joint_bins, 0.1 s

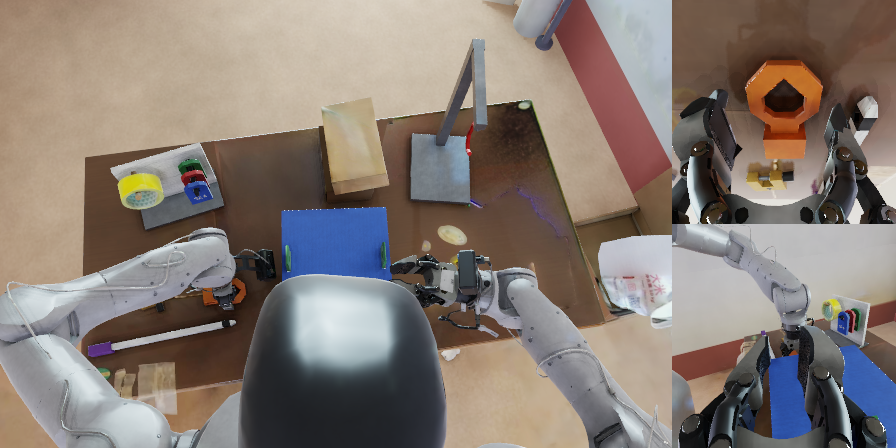R joints -59 -28 43 -102 -42 -57 -29, 332 -94 318, 2 97 24, 100 0 -9, 24. L joints 22 -38 4 -99 34 -20 -64, 340 265 21, -1 4 -100, -96 -29 0, 77. Camera 74 -3 1224, 35 2 -93, 10 -99 1

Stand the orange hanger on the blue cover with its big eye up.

128 128 128 128 128 128 128 52 129 127 128 130 129 128 129 160
